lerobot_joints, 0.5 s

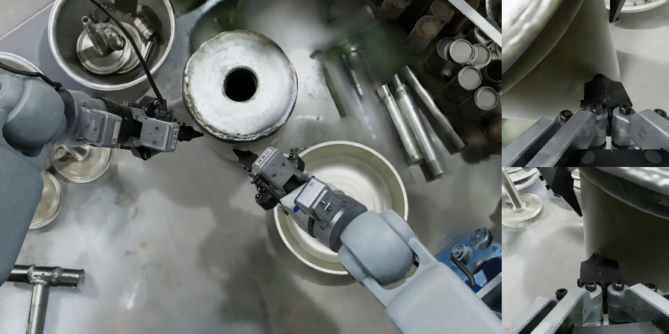R joints -69 62 -1 90 12 -13 -12, 438 -53 132, 62 53 -58, 66 -75 2, 0. L joints 30 -69 15 -55 15 -22 64, 477 2 132, -6 -69 -72, -90 35 -26, 0. Camera 256 -44 1160, 15 -3 -99, -17 -99 0
{"right_j1.pos": -68.8, "right_j2.pos": 62.4, "right_j3.pos": -0.7, "right_j4.pos": 89.5, "right_j5.pos": 11.6, "right_j6.pos": -13.3, "right_j7.pos": -12.2, "right_grip.pos": 0, "left_j1.pos": 29.6, "left_j2.pos": -69.1, "left_j3.pos": 14.6, "left_j4.pos": -54.5, "left_j5.pos": 15.4, "left_j6.pos": -22.1, "left_j7.pos": 63.7, "left_grip.pos": 0}

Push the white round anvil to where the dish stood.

{"right_j1.pos": -68.4, "right_j2.pos": 62.1, "right_j3.pos": -0.5, "right_j4.pos": 89.5, "right_j5.pos": 11.9, "right_j6.pos": -13.5, "right_j7.pos": -12.6, "right_grip.pos": 0, "left_j1.pos": 30.2, "left_j2.pos": -68.3, "left_j3.pos": 14.2, "left_j4.pos": -55.4, "left_j5.pos": 15.2, "left_j6.pos": -22.5, "left_j7.pos": 63.7, "left_grip.pos": 0}
